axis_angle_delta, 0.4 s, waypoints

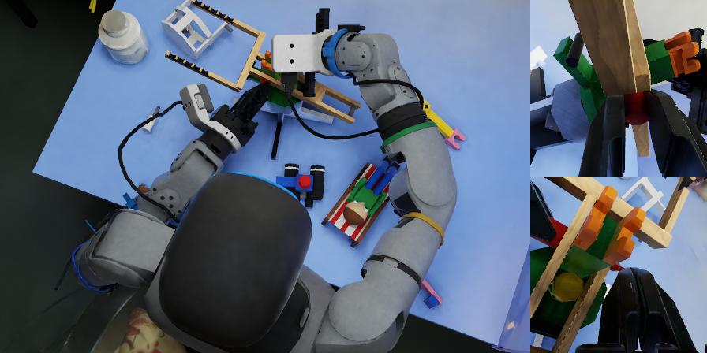R 350 82 167, 7 73 -68, 83 33 45, 0. L 286 90 161, 96 -26 -11, 0 -41 91, 15. Camera -14 -32 1008, 20 8 -98, 36 -93 0

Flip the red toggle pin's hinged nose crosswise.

right position: -0.2 0.3 -0.7; rotation: -0.02 0.83 -0.55 1.2; gripper: 0.0
left position: 0.0 0.0 0.0; rotation: -0.61 -0.78 0.12 0.5; gripper: 0.0
